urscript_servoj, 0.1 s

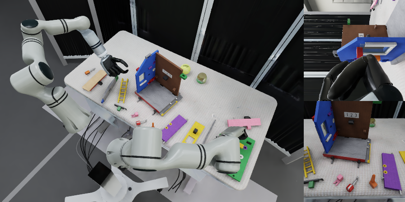R joints 35 -81 1 -84 -30 71 -76, 407 -484 34, 1 -37 -93, 100 3 -1, 20, tips -15 98 107, -32 117 133, -29 87 77, -41 86 60, -60 81 54. L joints -37 -66 -58 -73 -125 67 79, 388 179 197, 58 -82 -1, -1 1 -100, 24, tips 16 95 110, 41 115 137, 36 84 80, 48 85 63, 64 81 53. Camera -136 -338 976, 46 31 -83, 57 -82 0
servoj([0.6083, -1.4145, 0.0244, -1.4603, -0.5201, 1.2314, -1.3292]) # right
rq_move(206) # right
set_thumb([-0.015, 0.098, 0.107]) # right
set_index([-0.032, 0.117, 0.133]) # right
set_middle([-0.029, 0.087, 0.077]) # right
set_ring([-0.041, 0.086, 0.060]) # right
set_little([-0.060, 0.081, 0.054]) # right
servoj([-0.6526, -1.1530, -1.0056, -1.2735, -2.1804, 1.1724, 1.3777]) # left
rq_move(195) # left
set_thumb([0.016, 0.095, 0.110]) # left
set_index([0.041, 0.115, 0.137]) # left
set_middle([0.036, 0.084, 0.080]) # left
set_ring([0.048, 0.085, 0.063]) # left
set_little([0.064, 0.081, 0.053]) # left

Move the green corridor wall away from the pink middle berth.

servoj([0.5844, -1.3474, -0.0089, -1.5417, -0.6012, 1.2522, -1.3073]) # right
rq_move(255) # right
set_index([-0.032, 0.116, 0.133]) # right
rq_move(181) # left
